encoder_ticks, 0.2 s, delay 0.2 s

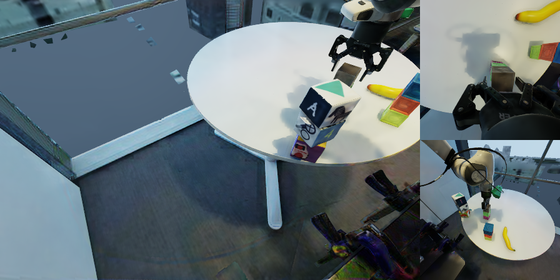R joints -32 25 10 -117 -6 141 -124, 550 -223 141, 0 1 -100, -96 -28 0, 81. Camera 275 413 539, 56 -27 -78, -50 -86 -6
1682,2338,2164,712,1980,3657,641,81

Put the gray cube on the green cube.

1675,2272,2173,713,1993,3595,634,88
